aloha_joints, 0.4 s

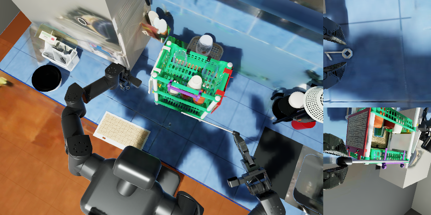R joints 15 -50 -35 -94 37 -68 -7, 412 -323 445, 62 77 16, -23 -2 97, 20. L joints -57 49 -73 -68 -13 14 -70, 499 381 31, -1 0 -100, -100 7 1, 40. Camera 124 -81 1435, 24 12 -96, 46 -89 0
[-1.003, 0.856, -1.281, -1.183, -0.233, 0.240, -1.217, 0.42, 0.269, -0.871, -0.612, -1.647, 0.643, -1.191, -0.115, 0.21]

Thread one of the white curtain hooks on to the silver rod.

[-0.988, 0.820, -1.289, -1.112, -0.235, 0.210, -1.183, 0.43, 0.269, -0.871, -0.612, -1.647, 0.643, -1.191, -0.115, 0.00]
